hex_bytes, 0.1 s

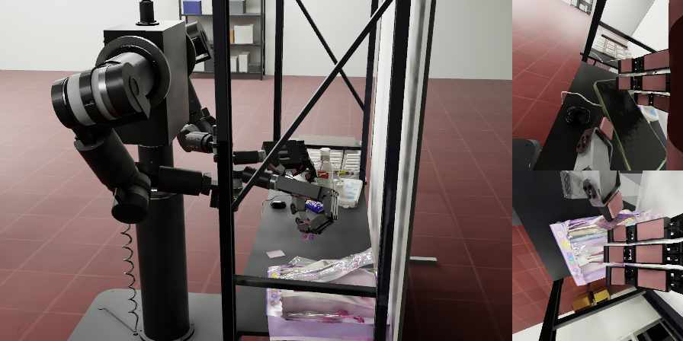R 168 747 1517, 64 73 25, 32 4 -94, 12, tips -20 94 157, -34 106 136, -40 122 109, -37 142 85. L 139 802 2088, 58 77 -27, -52 9 -85, 51, tips -32 -96 155, -2 -175 182, -36 -165 135, -35 -183 108. Camera 925, 0 34 94, 100 0 0

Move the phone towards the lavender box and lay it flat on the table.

7FA9627E77D47A5855E868008008008008008008008008008008008008A38B888375F8238D098B800800800800800800800800800800800800
